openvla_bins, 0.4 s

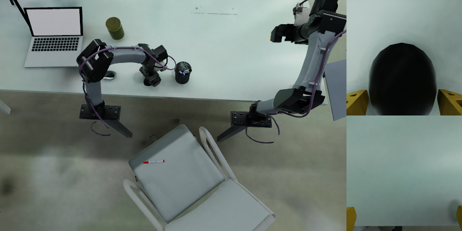R 472 -324 826, 1 -21 98, 100 5 0, 93. L -123 -204 1103, -1 27 96, 63 75 -20, 64. Camera 1028, 0 -26 -97

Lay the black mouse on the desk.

128 128 128 128 128 128 255 128 128 128 128 128 127 241
